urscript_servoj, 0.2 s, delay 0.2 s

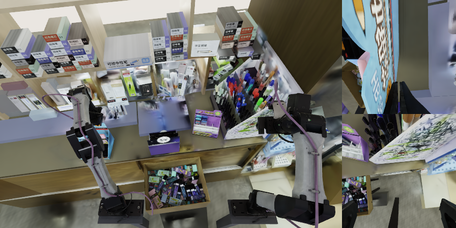R joints -12 74 90 -78 -7 -11, 277 -350 319, 49 1 -87, 1 -100 -1, 90. L joints 21 127 122 -89 2 -68, 388 453 158, -4 -5 -100, 100 -1 -4, 2. Camera -133 43 1016, 56 3 -83, 0 -100 -3
servoj([-0.2170, 1.2837, 1.5773, -1.3604, -0.1188, -0.1920]) # right
rq_move(0) # right
servoj([0.3648, 2.2120, 2.1335, -1.5463, 0.0334, -1.1946]) # left
rq_move(250) # left

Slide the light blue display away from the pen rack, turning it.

servoj([0.4765, 2.1217, 1.9953, -1.4494, -0.0071, -0.7002]) # left
rq_move(255) # left
